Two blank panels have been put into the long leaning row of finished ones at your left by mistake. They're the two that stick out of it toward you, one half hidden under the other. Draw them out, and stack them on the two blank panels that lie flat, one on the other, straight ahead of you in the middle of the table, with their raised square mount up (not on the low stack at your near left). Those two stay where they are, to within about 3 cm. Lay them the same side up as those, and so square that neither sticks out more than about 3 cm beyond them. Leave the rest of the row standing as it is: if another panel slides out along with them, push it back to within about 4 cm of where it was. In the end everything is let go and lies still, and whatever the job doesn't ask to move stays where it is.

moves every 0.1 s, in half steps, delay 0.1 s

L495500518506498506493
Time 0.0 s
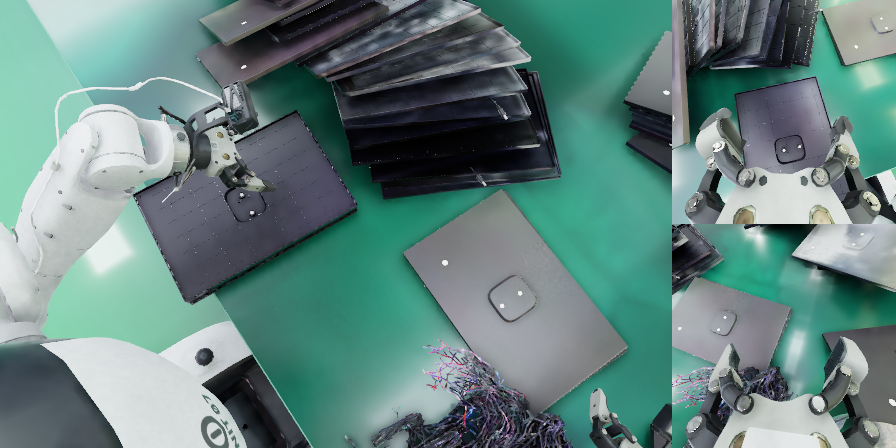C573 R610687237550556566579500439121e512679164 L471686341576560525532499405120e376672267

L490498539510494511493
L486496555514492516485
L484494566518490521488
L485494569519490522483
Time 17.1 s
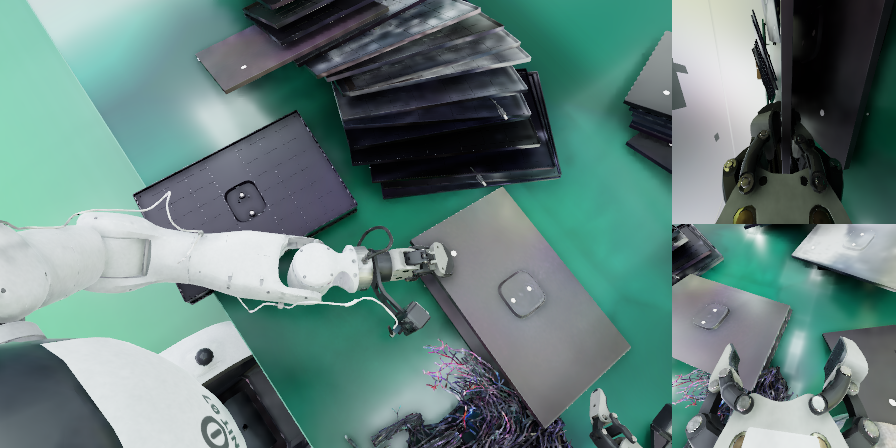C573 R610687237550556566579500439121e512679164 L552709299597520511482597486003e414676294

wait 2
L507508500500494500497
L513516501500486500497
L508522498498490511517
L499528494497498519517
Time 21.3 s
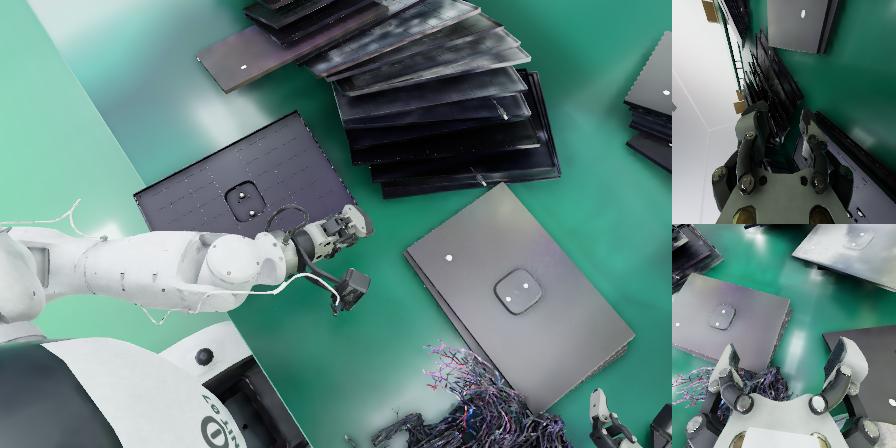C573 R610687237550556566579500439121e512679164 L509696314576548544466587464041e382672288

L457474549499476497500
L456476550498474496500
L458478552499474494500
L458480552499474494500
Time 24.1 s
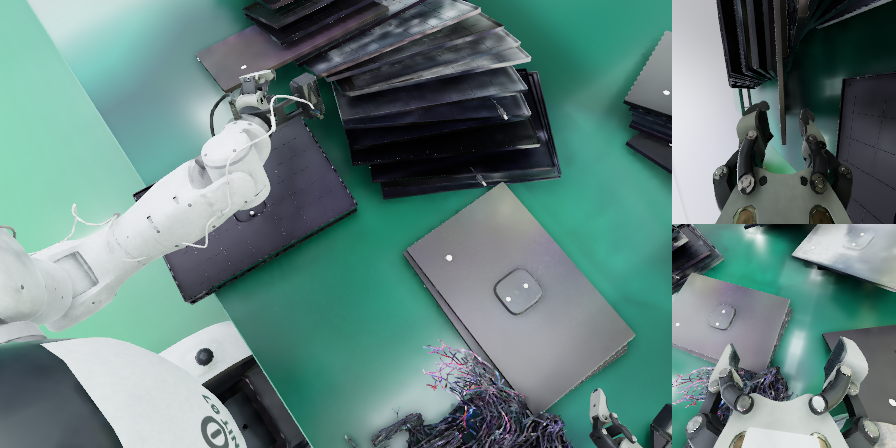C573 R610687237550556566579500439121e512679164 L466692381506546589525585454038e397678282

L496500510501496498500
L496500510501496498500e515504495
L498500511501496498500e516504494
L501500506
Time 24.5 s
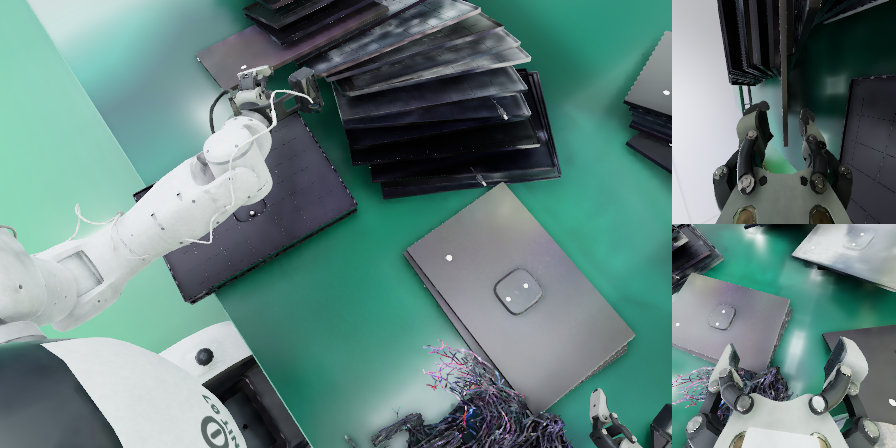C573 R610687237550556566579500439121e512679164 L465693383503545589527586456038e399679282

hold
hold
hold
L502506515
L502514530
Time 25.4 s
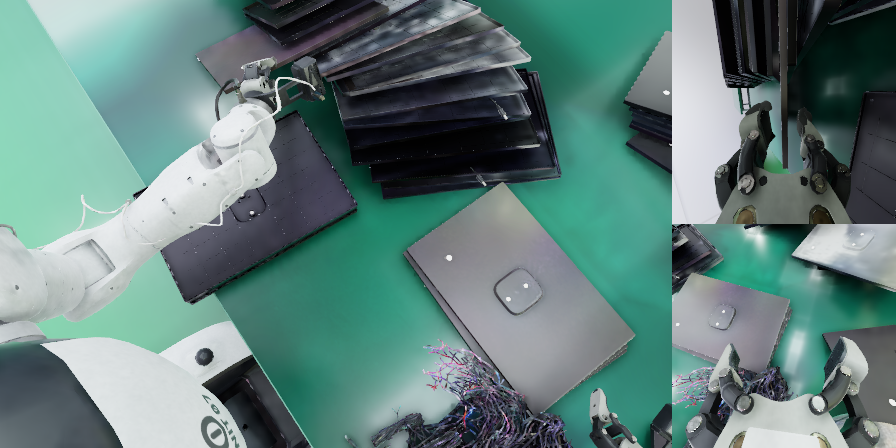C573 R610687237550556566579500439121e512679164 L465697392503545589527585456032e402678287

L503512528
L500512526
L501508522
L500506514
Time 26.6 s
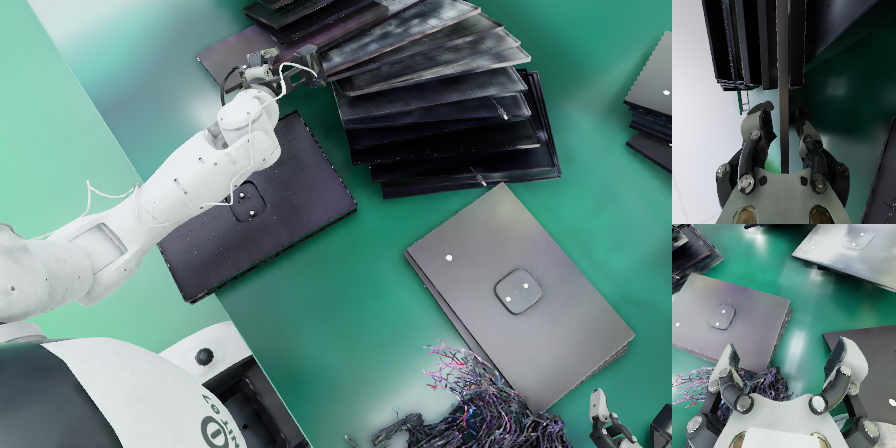C573 R610687237550556566579500439121e512679164 L466702401503545589527585456028e405677292

L500498500500500500472
L500500500500500500485
hold
hold
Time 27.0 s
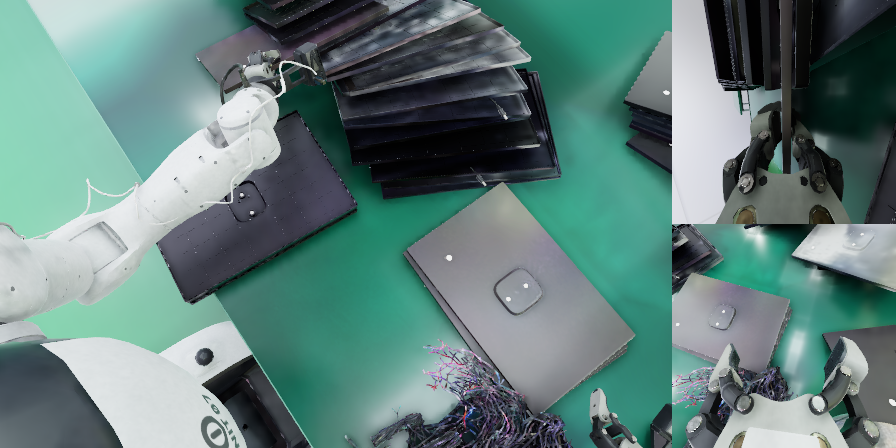C573 R610687237550556566579500439121e512679164 L466701401503545589527585456004e404677291

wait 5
L484498492499500497497
L467496484499498494497
L447496476
L432498469
L425500465
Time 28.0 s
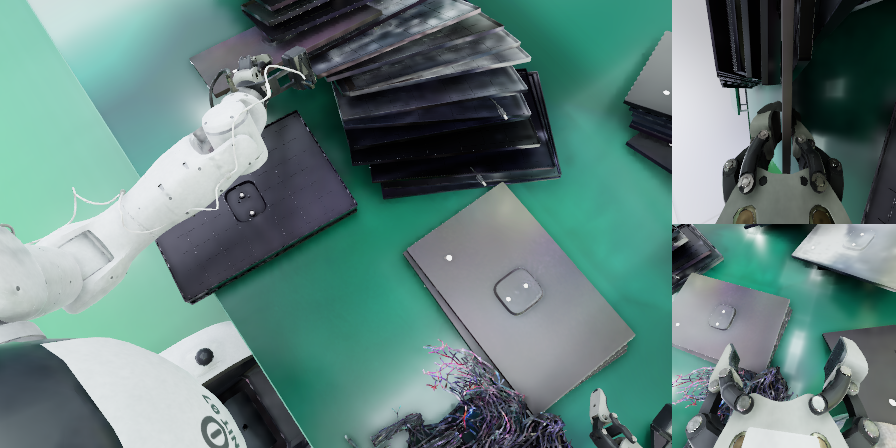C573 R610687237550556566579500439121e512679164 L459700396505545589530584455004e397677287

L424502466
L425502465
L425502465
L424502464498496499496
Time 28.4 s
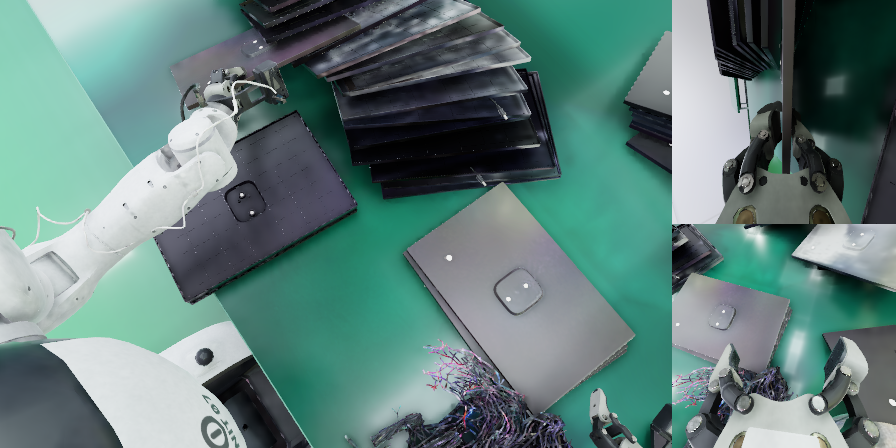C573 R610687237550556566579500439121e512679164 L447700389505545589530584455004e386676278

L424504464
L424504464
L424504464
L424504464
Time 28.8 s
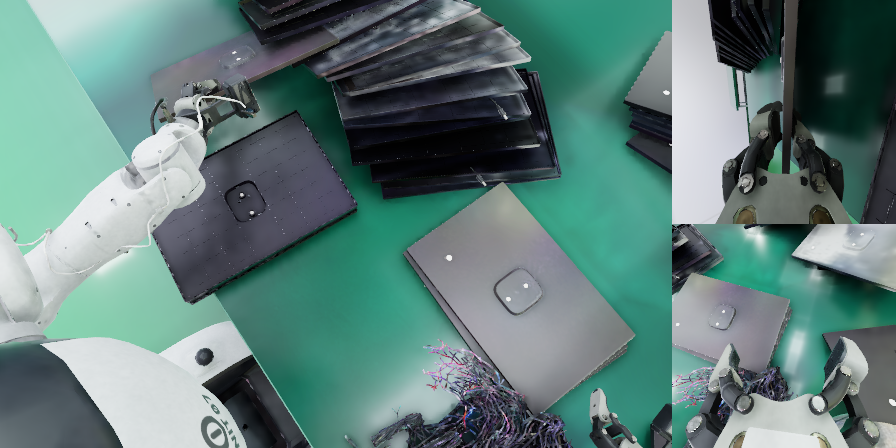C573 R610687237550556566579500439121e512679164 L435699381506545589531584455005e376671269

L423506461
L426508460
L426508460496496502496
L427504458496496502496
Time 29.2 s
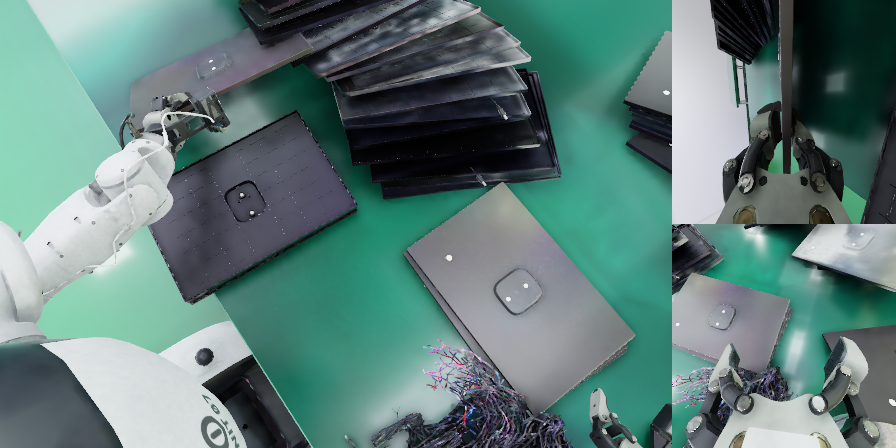C573 R610687237550556566579500439121e512679164 L422699374506545589531584456004e367665259

L431502459
L451504473e472466473
L460502477e475468480
L463498476
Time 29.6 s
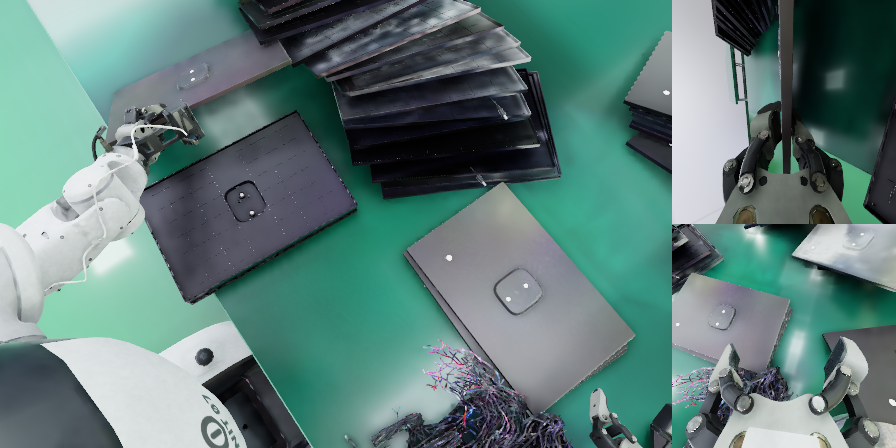C573 R610687237550556566579500439121e512679164 L414698369505546589531584455004e361658251

L464496478
L470496481
L477498488
L480498490
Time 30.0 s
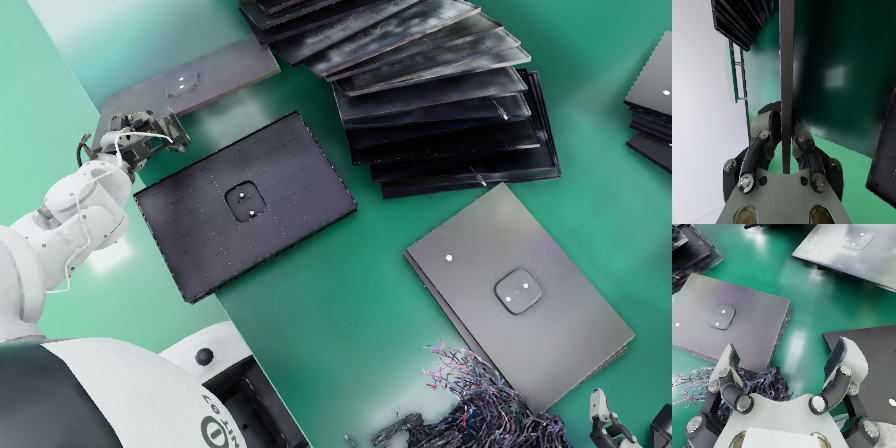C573 R610687237550556566579500439121e512679164 L409697365505546588531583454003e359653247

L482496491
L484494492499500502497
L486494496
L486494496
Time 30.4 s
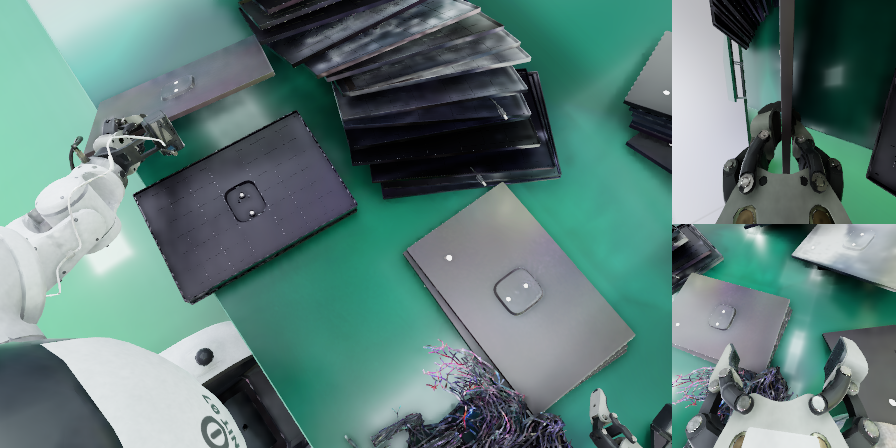C573 R610687237550556566579500439121e512679164 L407697363505547588531583453003e358650245

L487494494
L489492495
L491492499
L496494502
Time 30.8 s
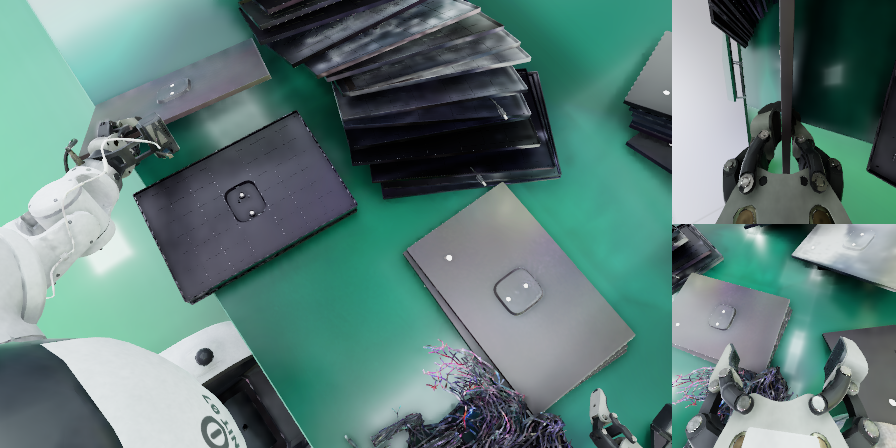C573 R610687237550556566579500439121e512679164 L405697362505548588531583453003e357649244

L498494503
L498494503
L498494503
L498494503
L498494503
L499496502
hold
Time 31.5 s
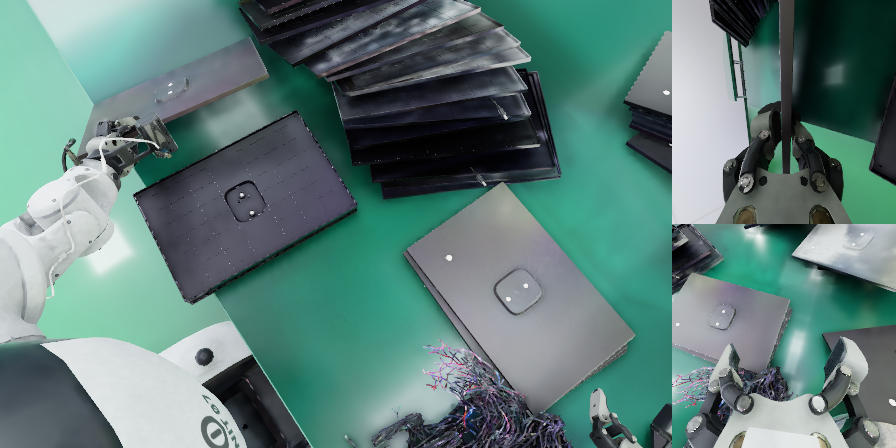C573 R610687237550556566579500439121e512679164 L404696362504547588531583454003e357648242

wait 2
L486488491503500502497
L473480483505500503497
L472470480516498512497
L481460478528498520497
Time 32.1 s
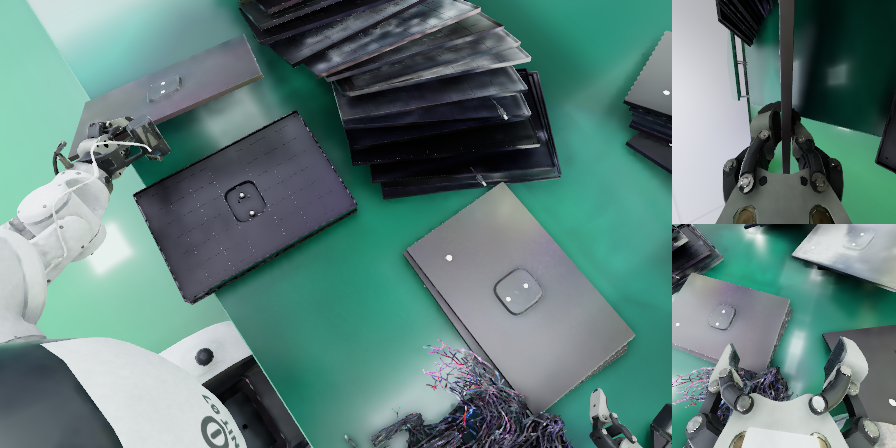C573 R610687237550556566579500439121e512679164 L400691360501540591526588461003e357645239

L494464475529498518497
L496468476527498517497
L499468478529498518497
L502468478528500520497
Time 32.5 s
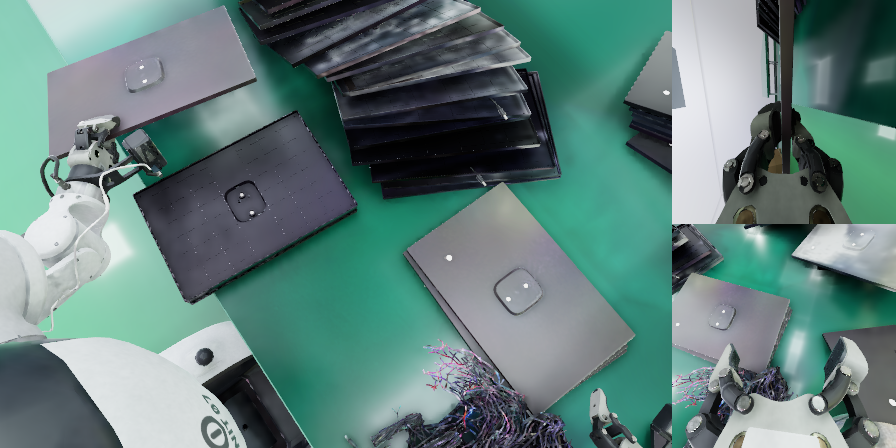C573 R610687237550556566579500439121e512679164 L399682356496517598513598484003e358643234

L520470475526504519497
L533472474527506517497
L553486477516510508497
L565498480507512504497
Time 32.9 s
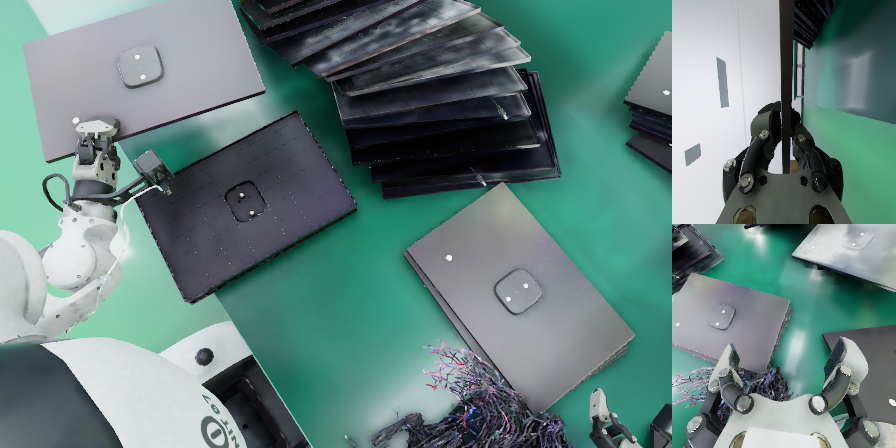C573 R610687237550556566579500439121e512679164 L406675351500498600500600502003e360644232

L570500483502514501497e491510522
L571504486499516497497e485510531
L575502486500518500497
L575504486498516499497
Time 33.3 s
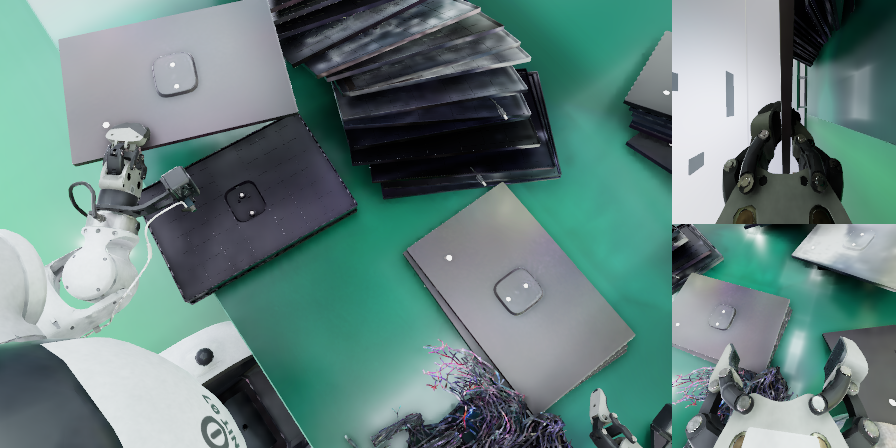C573 R610687237550556566579500439121e512679164 L420675348511497599499600503003e360646236

L575504486498516499497
L575500486499516497497e484518551
L575502486499516497497e469516582
L579504484498520499497
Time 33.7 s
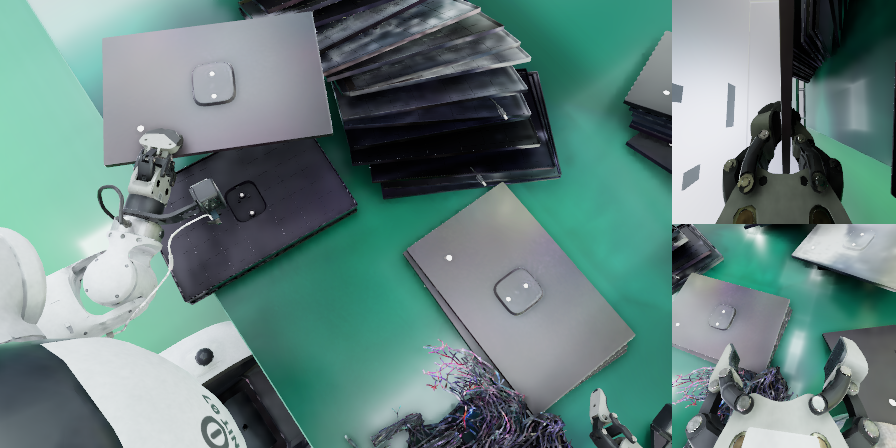C573 R610687237550556566579500439121e512679164 L434675346522497598501600503003e358650243

L577504483499520502497
L574502483500516500497e492522580
L576502482500518500497
L577504480498518499497
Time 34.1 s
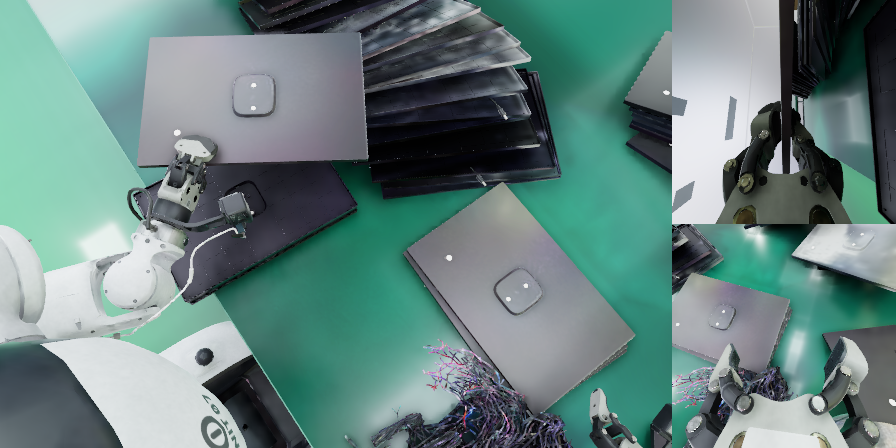C573 R610687237550556566579500439121e512679164 L449676342534498594501600502003e357654258

L573504478498516499497e512526560
L573502478500518500497e515524566
L574504476500520500497
L572504477500518500497
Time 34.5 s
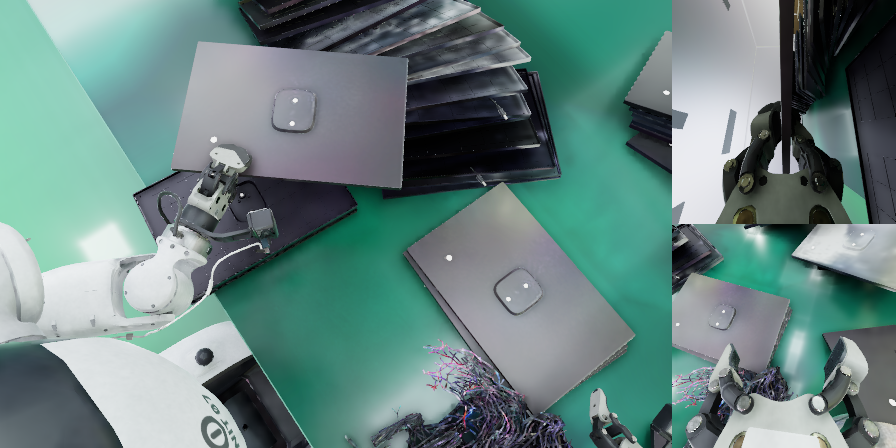C573 R610687237550556566579500439121e512679164 L464676338545499589501600501003e360659268

L570504476500516500497e526524559
L571504474498516499497e529522570
L575504472499518502497
L570504471499518502497
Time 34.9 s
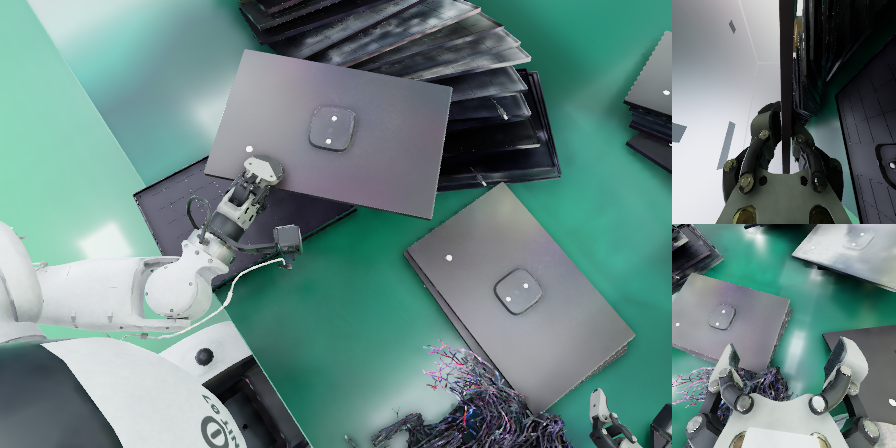C573 R610687237550556566579500439121e512679164 L478677332555500583500600500003e365663278

L569506470498518499497e536518551
L567506469498516499497e540516561
L569504466502518501497
L567506465500518500497
